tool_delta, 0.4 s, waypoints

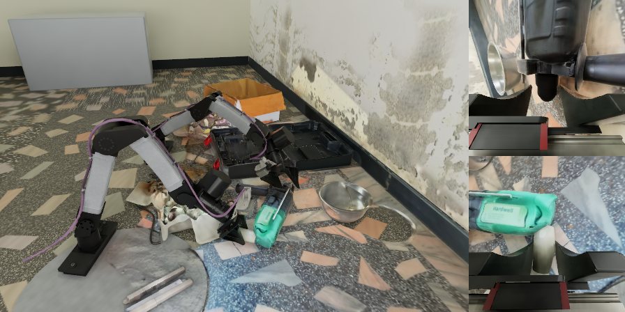R 32 701 755, 81 57 -12, -26 16 -95, 44. L 211 692 998, 27 62 -73, -71 64 28, 64. Camera 729, 0 48 88, 100 0 0

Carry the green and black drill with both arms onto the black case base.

R500500500499501501456 L499502501500498498460
